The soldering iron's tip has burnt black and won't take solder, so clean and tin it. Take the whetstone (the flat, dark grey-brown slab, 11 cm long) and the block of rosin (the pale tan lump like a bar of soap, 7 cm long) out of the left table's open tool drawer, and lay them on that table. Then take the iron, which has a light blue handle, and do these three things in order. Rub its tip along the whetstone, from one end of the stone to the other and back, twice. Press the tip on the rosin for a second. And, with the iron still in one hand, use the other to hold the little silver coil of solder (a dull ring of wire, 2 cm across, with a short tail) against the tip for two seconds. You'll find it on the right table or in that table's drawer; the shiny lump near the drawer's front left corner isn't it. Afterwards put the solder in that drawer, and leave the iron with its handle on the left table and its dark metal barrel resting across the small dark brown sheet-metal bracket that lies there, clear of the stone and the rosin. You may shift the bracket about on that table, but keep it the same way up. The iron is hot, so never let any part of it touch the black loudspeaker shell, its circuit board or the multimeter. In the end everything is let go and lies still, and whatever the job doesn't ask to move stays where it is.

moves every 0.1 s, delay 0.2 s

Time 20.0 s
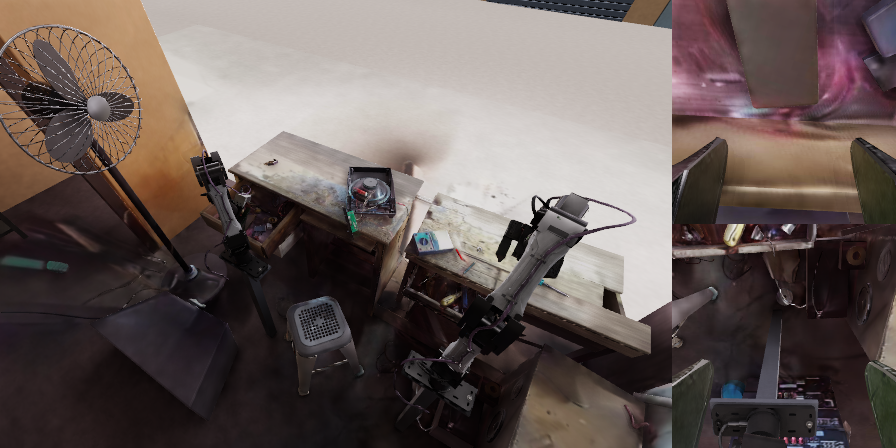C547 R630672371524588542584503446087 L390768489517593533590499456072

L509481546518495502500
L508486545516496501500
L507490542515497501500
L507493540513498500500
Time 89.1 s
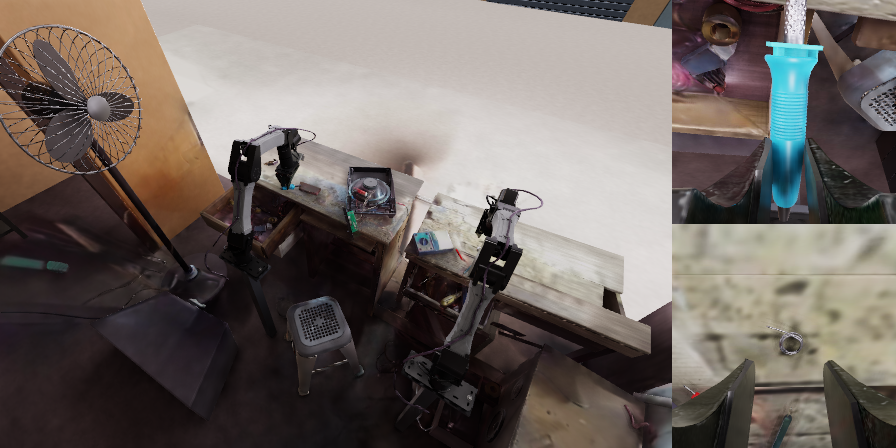C547 R654730445526583549587502451039 L451722508503600504593498464018

L501499502
L500500502
L505500500501502500490
L510500497501503500490
L522500491500507500490
L531500486500511500490
L540500481500514500490
L543501480501515499490
L534500485501512498490
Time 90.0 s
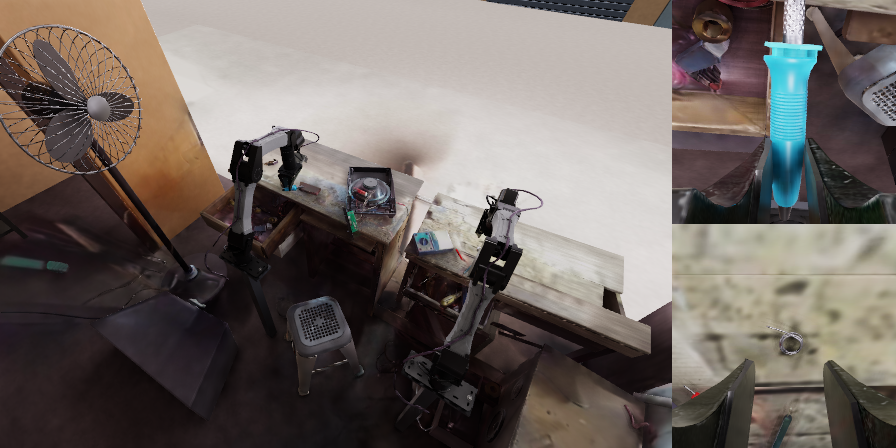C547 R654730445526583549587502451039 L458723503502600502589499455018

L526500490501509498490
L516500496501506498490
L511500499501504498490
L503500504501501498490
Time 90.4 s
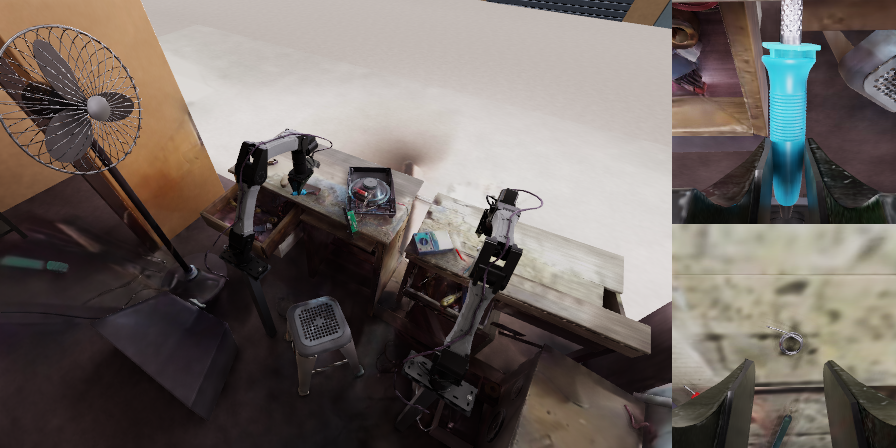C547 R654730445526583549587502451039 L464723499501600501585499448018

L498500506501499498490
L487500512501495498490
L477500517501492498490
L468500522501489499490
L466500522501488499490
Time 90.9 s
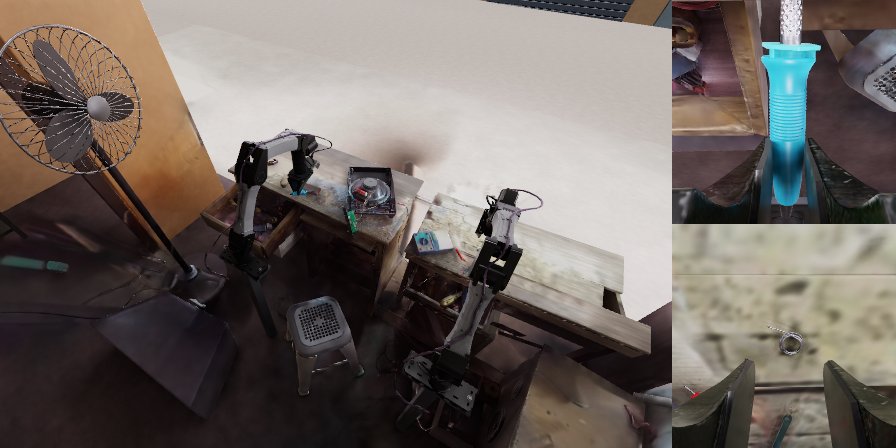C547 R654730445526583549587502451039 L459723502501600500589499454018

L475500516501491499490
L483499513502494498490
L493499509502498498490
L500499506
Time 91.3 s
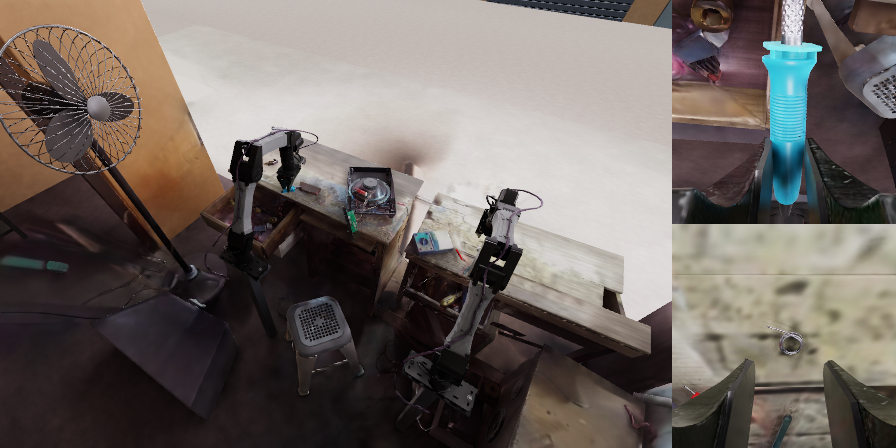C547 R654730445526583549587502451039 L449723506500600499593499464018

L508499502502503498490
L514499499502505499490
L525499494501509499490
L534499489501512499490
L542499484501515498490
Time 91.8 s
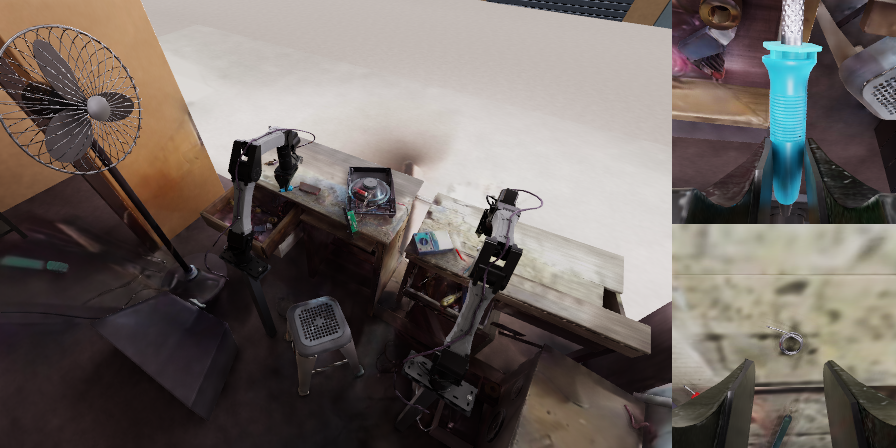C547 R654730445526583549587502451039 L451724505500600498593500462018

L543499483502515498490
L535498487502512498490
L526498490502509498490
L516498496501506498490
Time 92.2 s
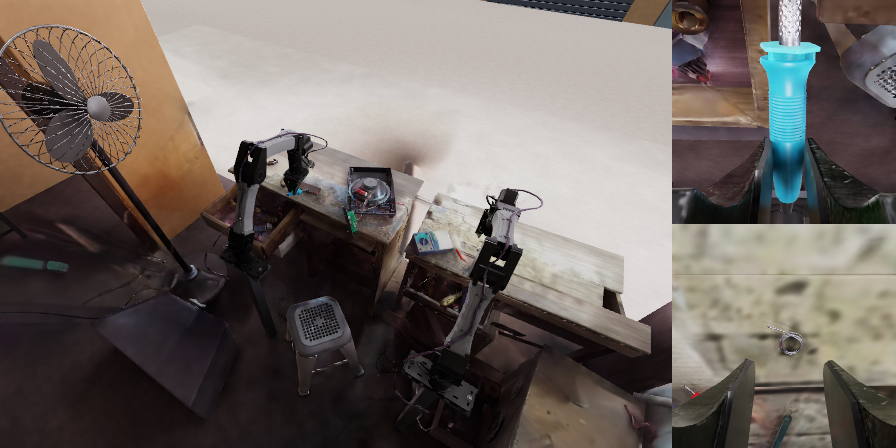C547 R654730445526583549587502451039 L462724498499600498586500449018

L510498500501504498490
L502499504501501498490
L497499507501499498490
L487499513501495498490
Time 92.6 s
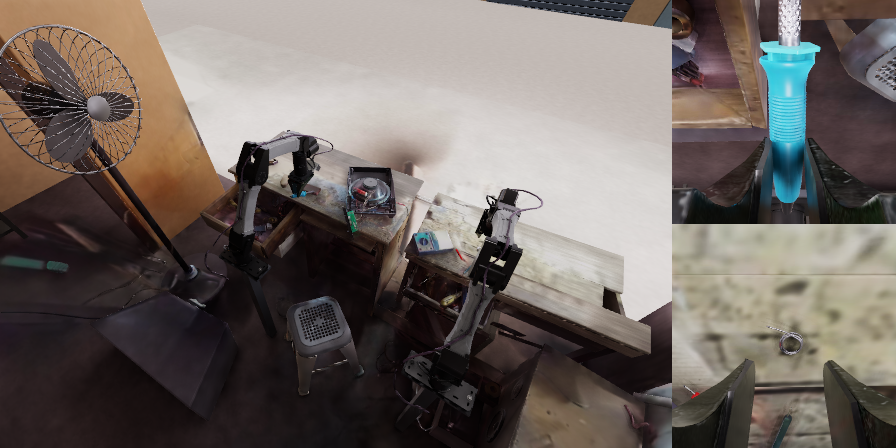C547 R654730445526583549587502451039 L463724498499600497586500448018

L477499518501491498490
L469499521501488498490
L467499521501488498490
L476499516501492498490
L484499511501495498490
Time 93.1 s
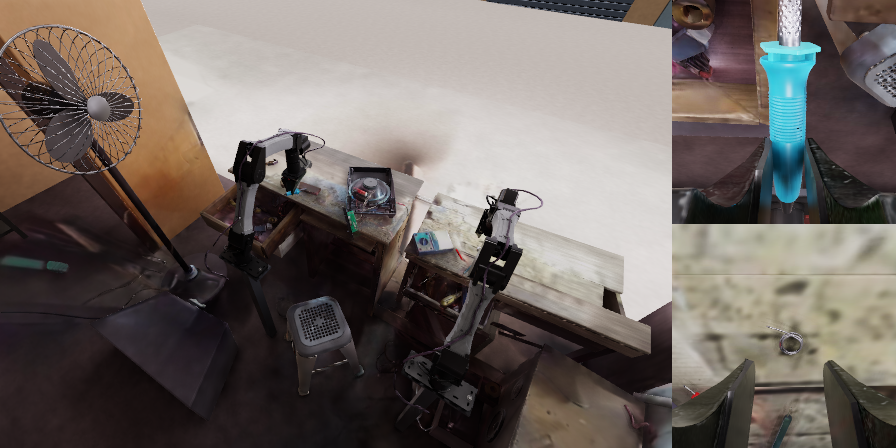C547 R654730445526583549587502451039 L452724503499600496592500461018

R500502500500497500500 L495499507
R500504499500495500500 L501499504
R499508499500490500500 L505493510504501497490
R500510500501486500500 L507486515506501496490
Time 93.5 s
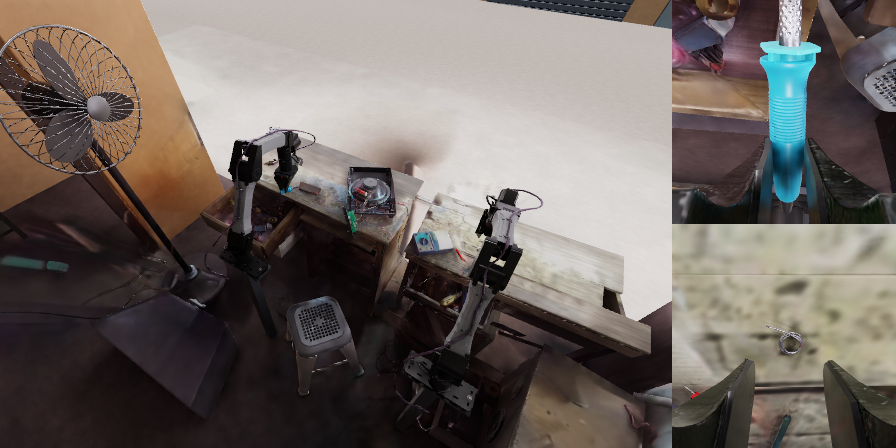C547 R653732444525584548588501453039 L448724505499600496594500465018

R500510503502481500500 L501477522508499496490
R501509504504478499500 L495468527510496495490
R500509505505477499500 L485469526508494496490
R498511505505479499500 L480475520505493497490
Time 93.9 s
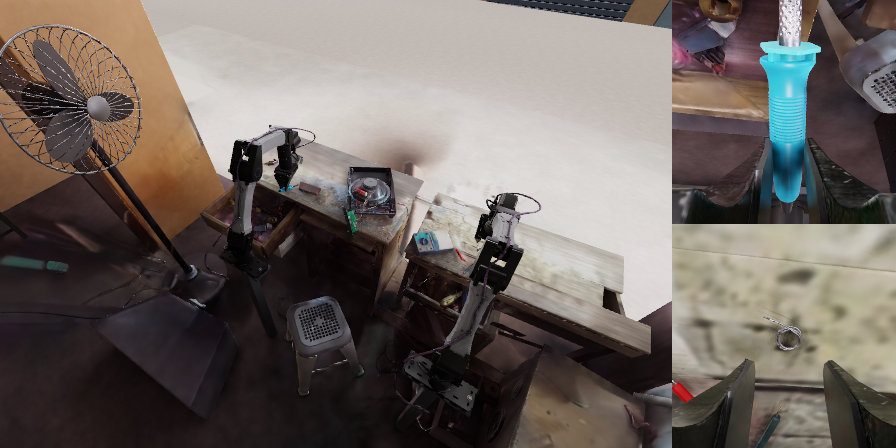C547 R653735443518585550594500465039 L448720508500600499594500467018

R498505506505481499500 L480482515502494498490
R499500508506486499500 L489488510502497498490
R500498508506488499500 L492492508501498499490
R500501506505489500500 L493494507501498499490
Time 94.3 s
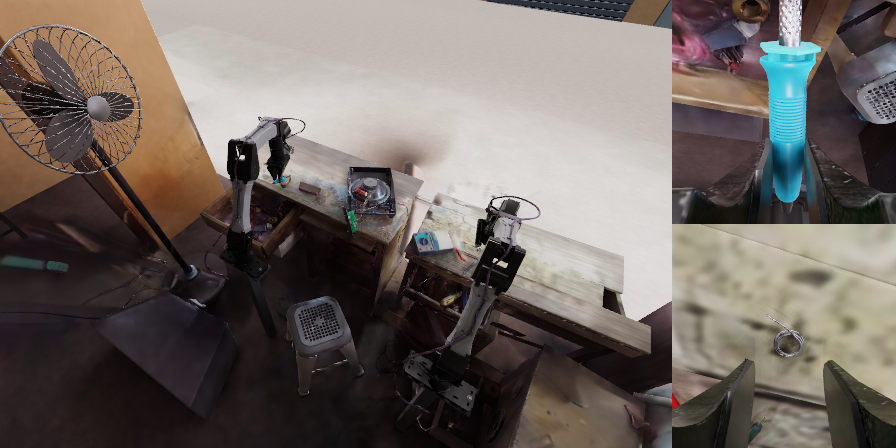C547 R652739443510585552598500481039 L440715512500600500597500476018

R500501504505490500500 L492495509501498498490
R500501504505491500500 L491495510502497498490
R499501503504493501500 L494494510502498498490
R499498505504493501500 L498495509
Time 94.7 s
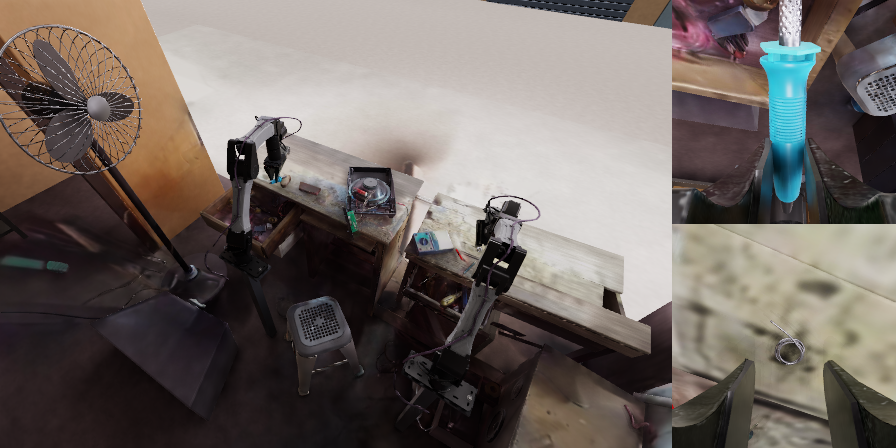C547 R652741443506584554599500489039 L437716512500600496598500479018

R500496506505494500500 L500498508502500498490
R500497505505494500500 L499500507501500499490
R501498504504495500500 L499501507
R501497504504496501500 L500498508
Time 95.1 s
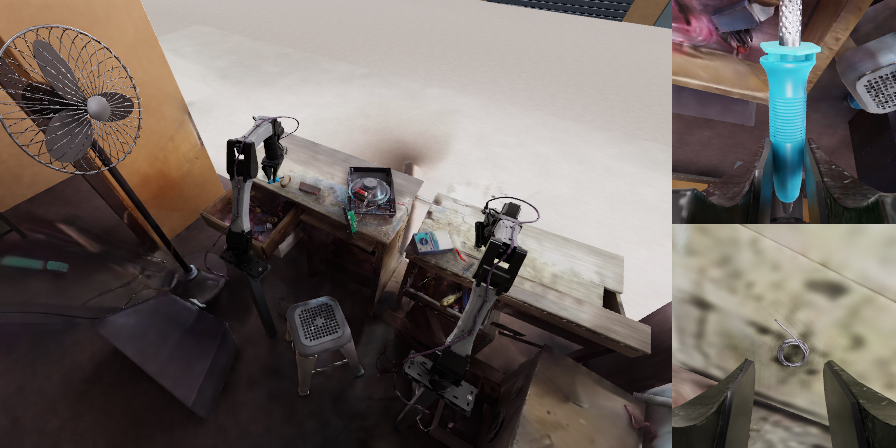C547 R652742443503583555600500494039 L435717512499600493598500481018

R501495505504497501500 L502494509504501498490
R501495505504497501500 L502493509504501498490
R501495504504498501500 L502493509504501498490
R501495504503498501500 L502494509505501498490
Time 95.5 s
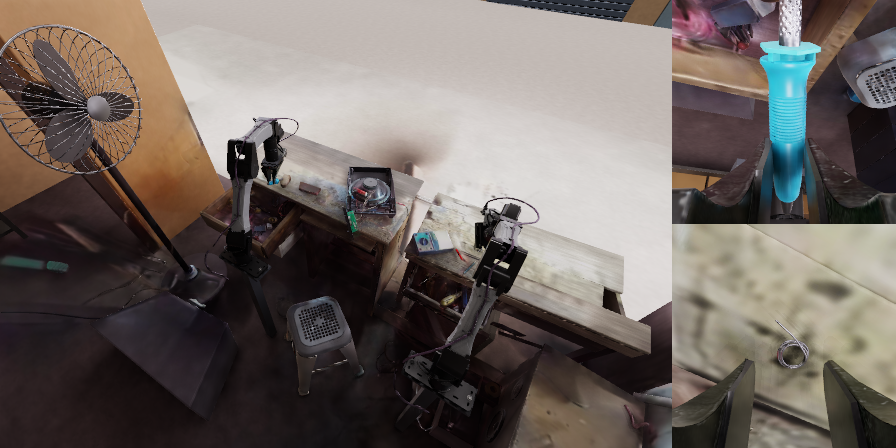C547 R652742443503583556600500496039 L435718512499600491598500482018

R501495504503498501500 L502494508505501498490
R501495504503498501500 L502494509505501498490
R501495504503498501500 L503494509505501498490
R501495504503499501500 L502494509505501498490
R501495504503499501500 L502494509505501498490
R501495504503499501500 L502494508505501498490
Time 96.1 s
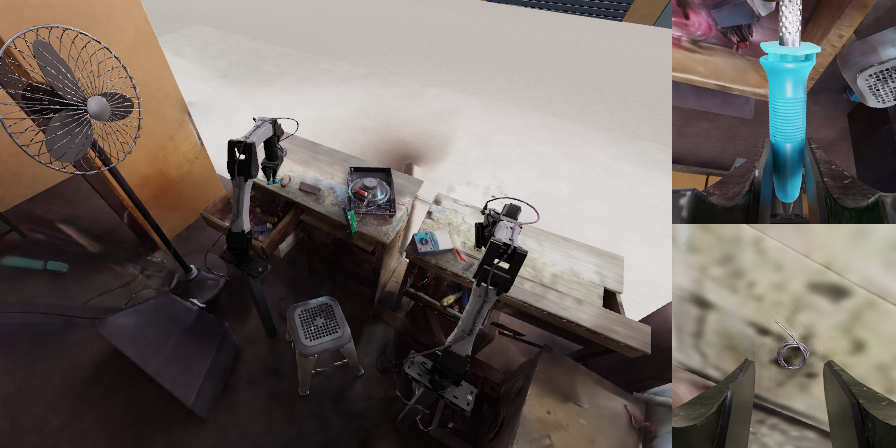C547 R652742443502583556600500496039 L435718512499600491598500482018

R501495504503499501500 L502494509505501498490
R501495504503499501500 L502494509505501498490
R502499504503499500500 L501497507503500498490
R503503504503500499500 L499501506502500498490
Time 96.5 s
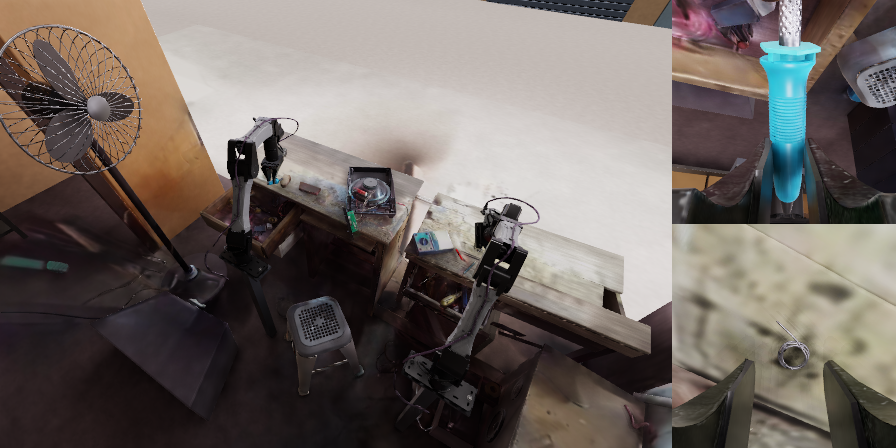C547 R652742443502583556600500496039 L435718512499600491598500482018

R504506504503500499500 L499503506
R503509503503500499500 L499504506501500499490
R503506503503500499500 L501503506
R503505503503500499500 L502504506
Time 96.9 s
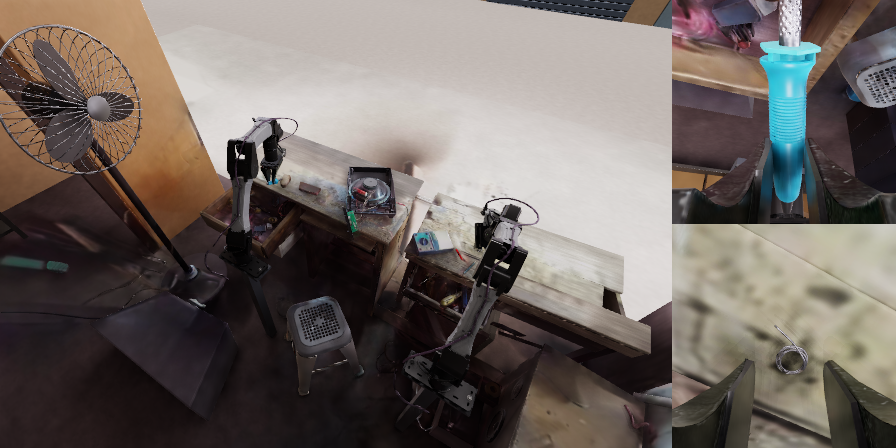C547 R652744444502582557600500496039 L434719512499599490599500483018

R503503504503500499500 L502503506501501498490
R503502504503500499500 L502503506
R503503503503500499500 L502504506
R502503502 L502504506
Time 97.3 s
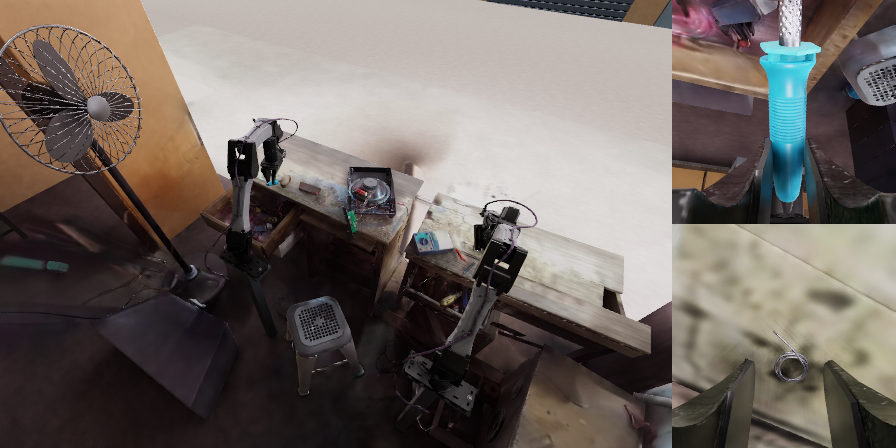C547 R652745444503581558600499496039 L434719512498599489599500483018

R501503501 L502504506
R501503500 L502504506501501499490
R500504499 L502504505
R500504499500500500461 L501504505
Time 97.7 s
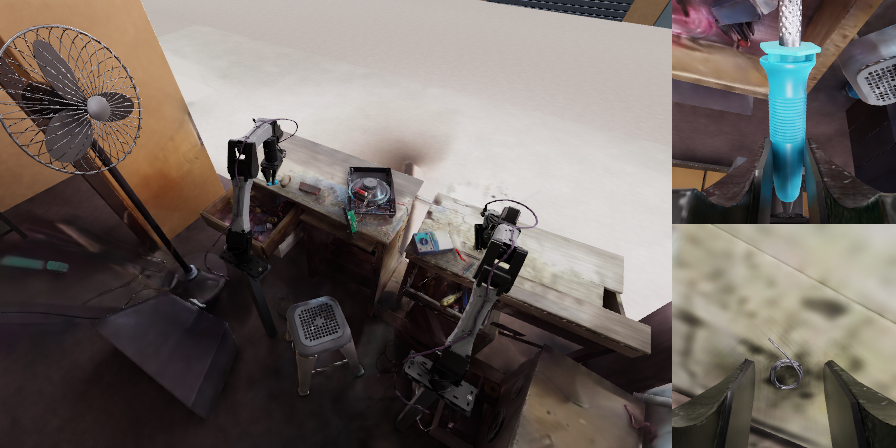C547 R653745445503580560600498496039 L434719512498599489599500483018

R500504499500500500461 L501504505500501499490
R500503498500500500480 L502504505
R500504498499500500483 L502504504
R500504498499500500483 L502503505
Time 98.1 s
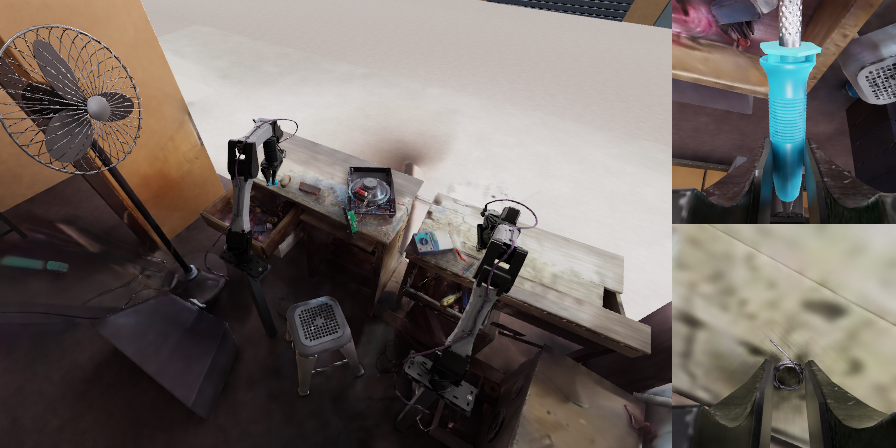C547 R653745445503580560600498497018 L433720512498599488599500483018

R500504498499500500483 L502502505
R500503498 L502502505
R500504498 L501502505501501498490
R500504498 L501503505
R500503498 L501503504
R500504498 L502503504500501499490
R500504498 L501503504
R500504498 L501503504
R500504498 L502502504
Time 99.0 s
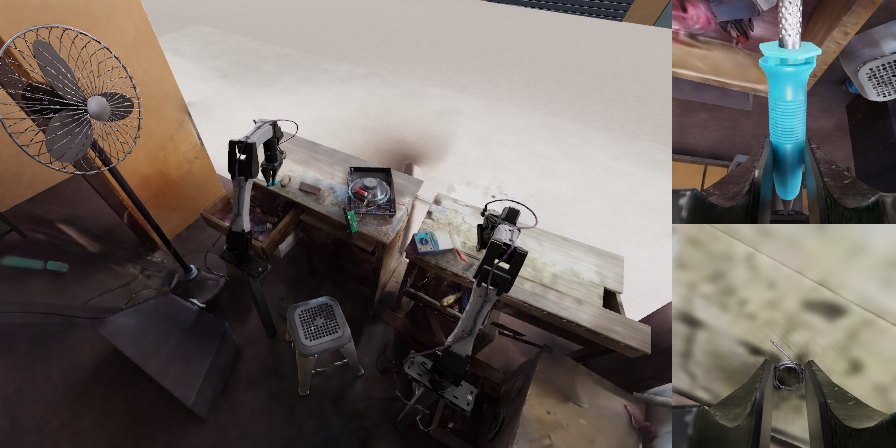C547 R653745445503580560600498497018 L433720511498599486599500483018

R500503498 L502501505
R500504498 L502501505
R500504498 L502501505
R500503498 L502501505
R500503498 L502501505
R500503498 L502501505
R500503498 L502501505
R500503498 L502500505
R500504498 L501499505
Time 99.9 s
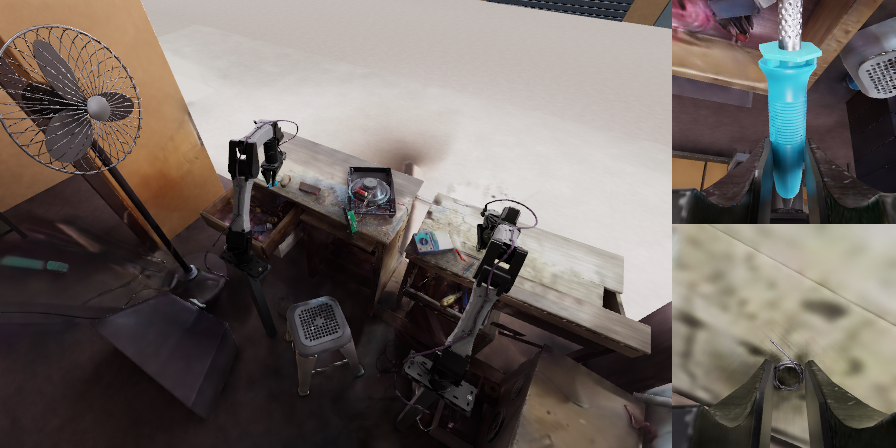C547 R653745445503580560600498497018 L433721511498599485599500483018

R500503498 L501498504
R500503498 L501498504
R500503498 L501498503
R500503498 L501498503
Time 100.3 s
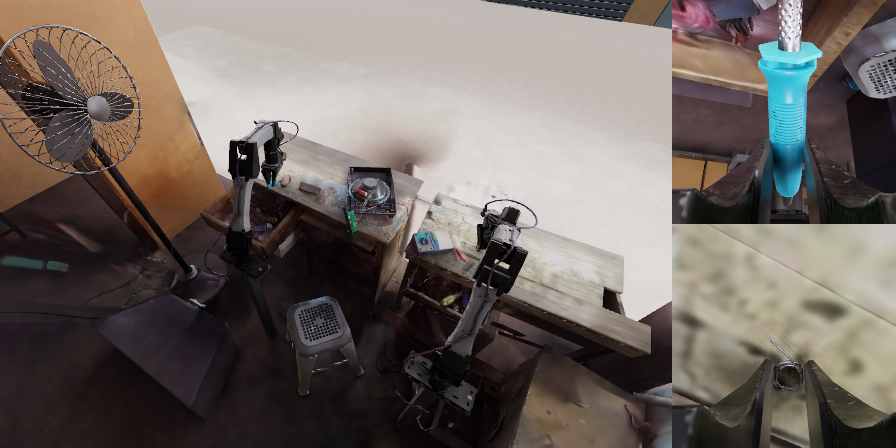C547 R653745445503580560600498497018 L433721512498599485598500483018

R500503498 L501498503
R500503498 L501498503
R500503498 L500498503
R500503498 L500498503
R500503498 L500498503
R500503498 L500494502504500499490
R500503498 L499490500506500498490
R499498498 L498480496512500497490
R499493497 L497468491518500496490
R498476494 L498454487524501495490
R496460492 L500445488530502493490
R494447490 L507453487529503493490
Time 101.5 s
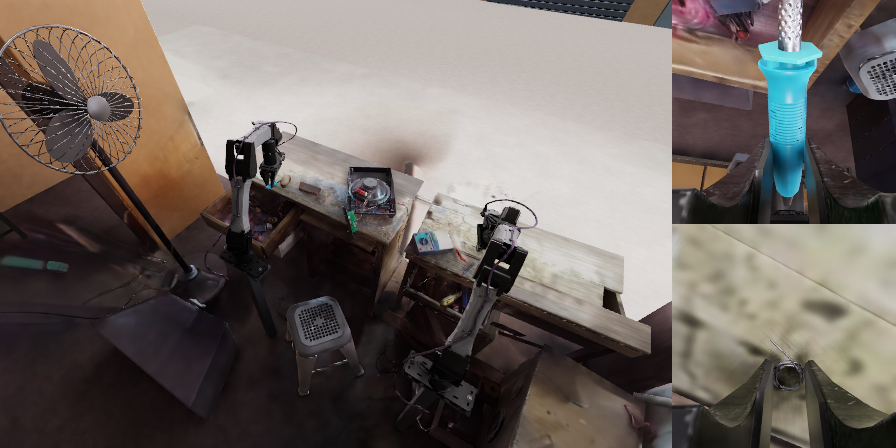C547 R653745445503580560600498497018 L432717507499600492599500483018

R492432490 L513465487525505493490
R494420495503501499490 L518476488521506494490
R497426500506501498490 L517486496516505495490
R490429501506500500490 L524489493516507494490
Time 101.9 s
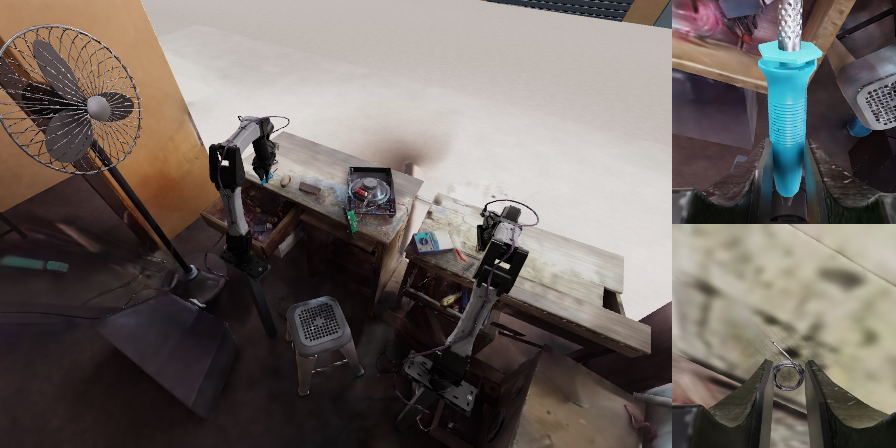C547 R651738441501583556600501497018 L433705498504599514598499479018

R481437498504500503490 L530490488517508493490
R474437498502500505490 L537489479518510492490
R478442500504500504490 L530486488516507493490
R468442502504500507490 L530487490516505492490
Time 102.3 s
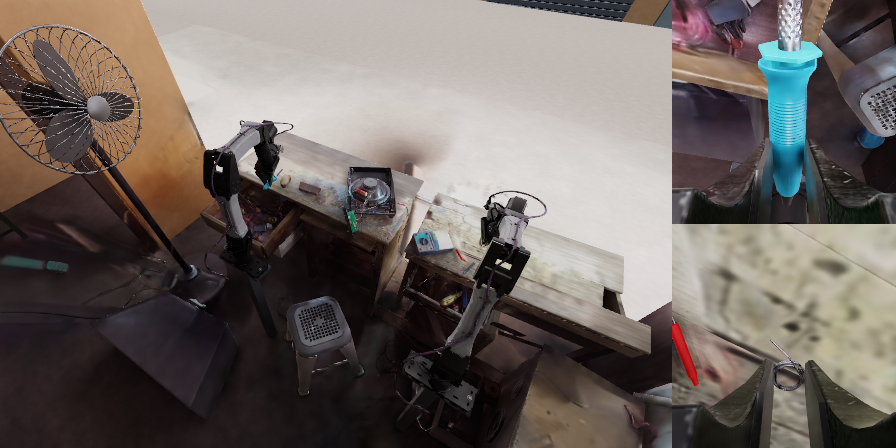C547 R649730439500584554600502497018 L440705490508597521595499469018

R457446502503500510490 L532491488516505492490
R449445503503500512490 L536493480516507491490
R455449504504500511490 L531489487516505492490
R452448502504500512490 L530488490517504491490
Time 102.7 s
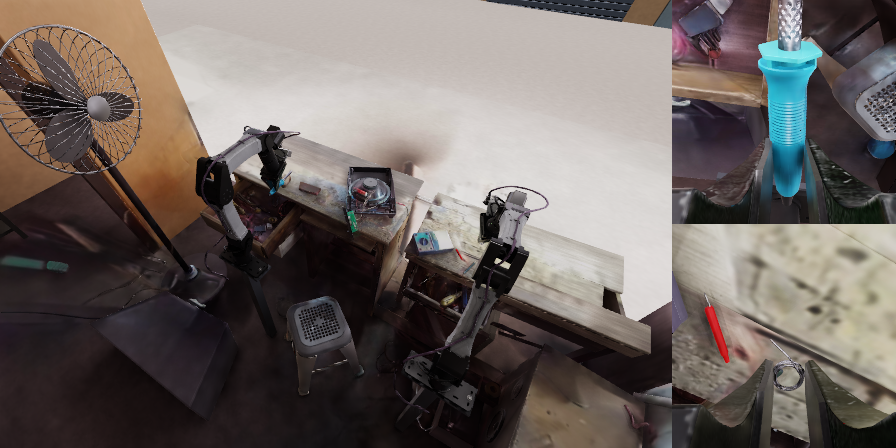C547 R641725439494585552600508497018 L448705481515595526591497458018

R451447502503500513490 L531490490518504491490
R445445501503500515490 L535492483518506491490
R453449502504500512490 L529490491516503491490
R450454499502500514490 L530489494517502490490
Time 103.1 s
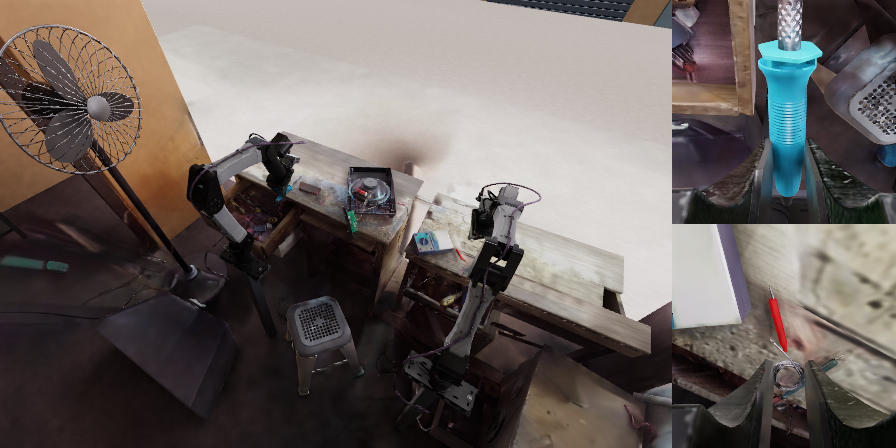C547 R631719440486586550598517498018 L456705472521592532586498448018

R448454497501501515490 L532491493518503489490
R443450498502501516490 L538492485519506489490
R452455499502501514490 L531489492516503489490
R450456497501500514490 L532488495516502487490
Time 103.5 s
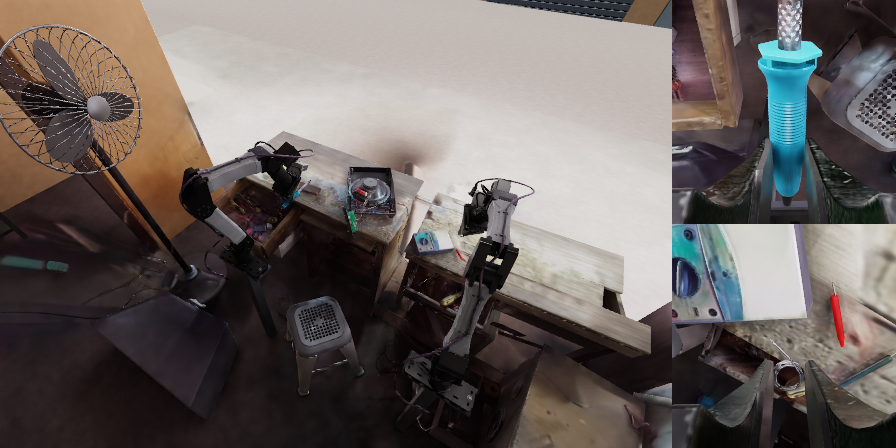C547 R619716440477585547596527498018 L464707463527589536579501439018

R449452497502501515490 L534490494517502486490
R443454496500501517490 L539492487518505486490
R451460495500500515490 L534488493515503486490
R450457496501500515490 L535487496515501484490
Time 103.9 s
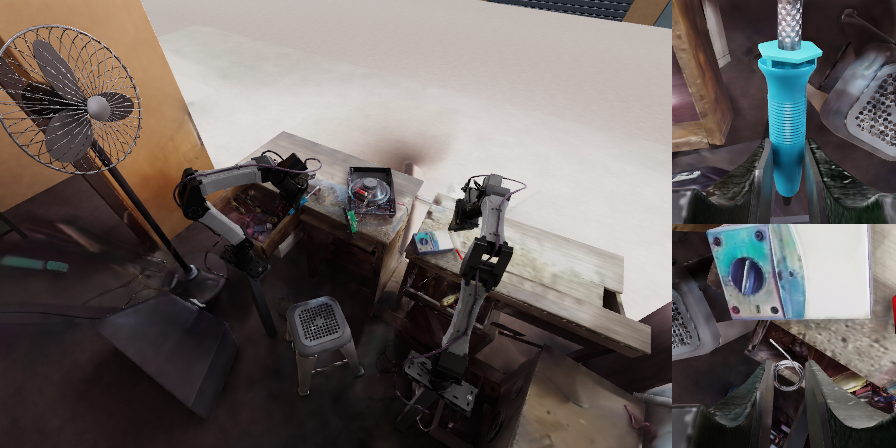C547 R608711440468583545593537497018 L471709456533585541572505431018

R449460495500500516490 L537488494516502483490
R443459495499501518490 L542491486517506483490
R451461495499500515490 L536488491514503484490
R450460495499500515490 L537486493514502482490
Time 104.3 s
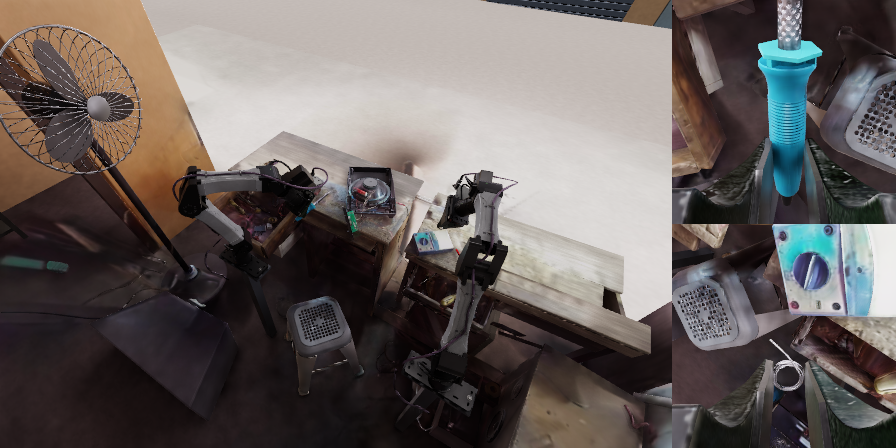C547 R597707441460581543589546497018 L478711450540580544565509425018

R449460494499501516490 L540487491514503482490
R444466493496500519490 L544492485514506483490
R453470492496500516490 L538491489511504484490
R452468492496500517490 L539489490511503483490
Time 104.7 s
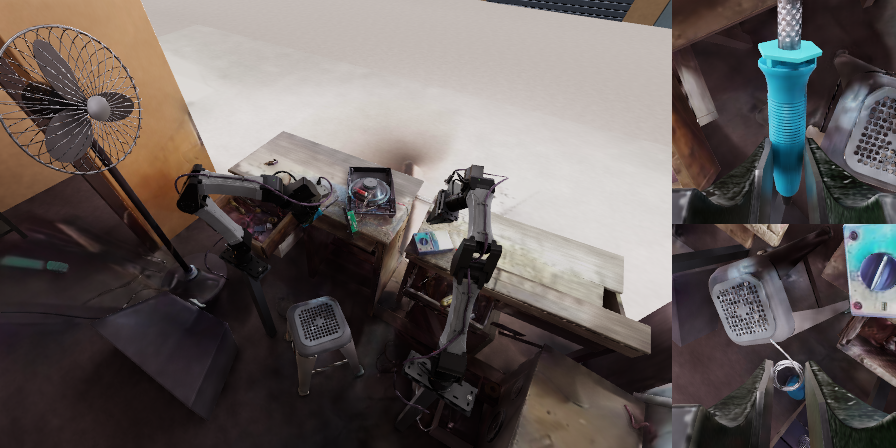C547 R587702441453577543585553497018 L484713445548574547559513420018

R450467493496500517490 L541488488512504482490
R444466493496500519490 L546490481514508482490
R453469493497500516490 L538488486511505484490
R452469492496500517490 L534486487511505485490
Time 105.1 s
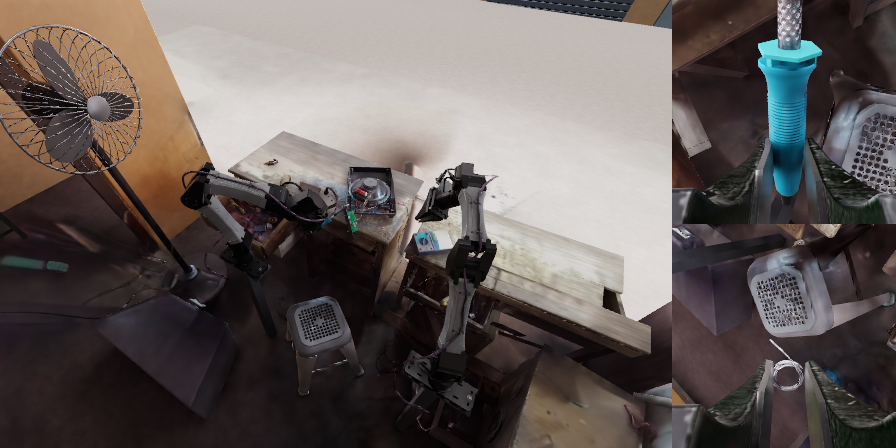C547 R574698440444573539578563495018 L493717438556568548550518415018

R452467493496500517490 L533485485510505485490
R446463494497500519490 L534489478511507486490
R454465495499499516490 L528489484509505488490
R453467495500499516490 L521490486507503490490
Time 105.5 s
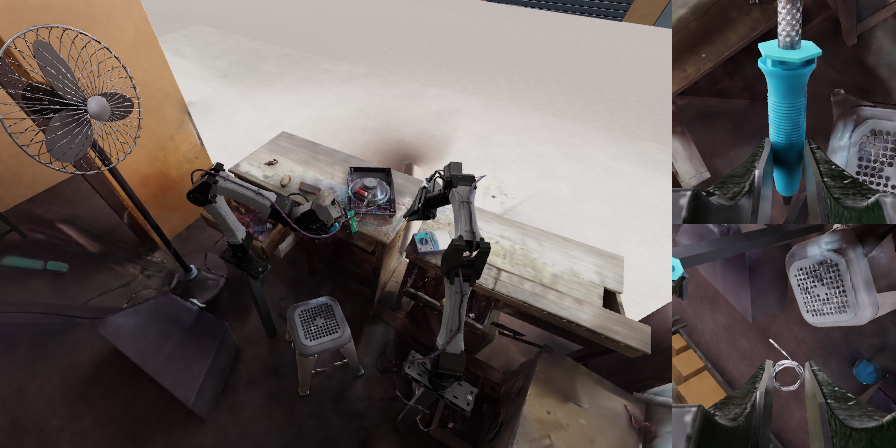C547 R562696439436569534570570490018 L500719431562563547542524412018

R456466494501500515490 L516489488506502491490
R456466494501500514490 L513490486506502492490
R461460495504499513490 L513488487505501492490
R468460496506499511490 L513486492503500491490
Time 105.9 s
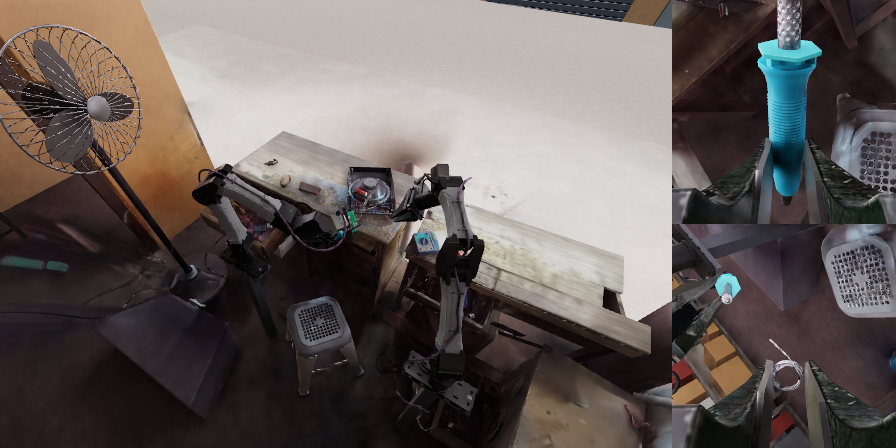C547 R553698439431566530565575485018 L501721427563562546537529412018

R474466494506500509490 L513484495503499491490
R477470493506500508490 L513482496502498490490
R477470493506500507490 L513482495502499490490
R478468495507499507490 L513481495502499490490
